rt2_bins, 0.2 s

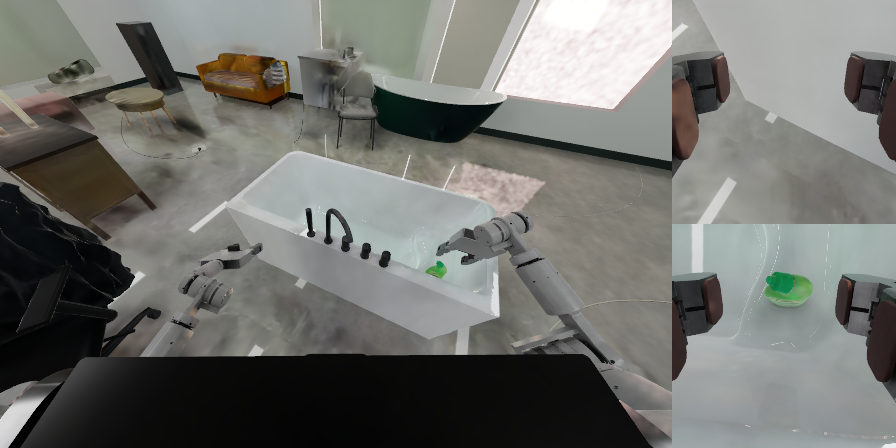R 601 -554 348, 34 -9 -94, -42 -91 -7, 101. L 680 437 328, 76 2 -65, 1 -100 -1, 102. Base. Camera 58 0 1199, 66 0 -75, -1 -100 0

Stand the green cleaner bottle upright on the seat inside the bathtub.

0 128 128 130 128 128 128 1 128 128 128 128 128 128 0 128 128 128
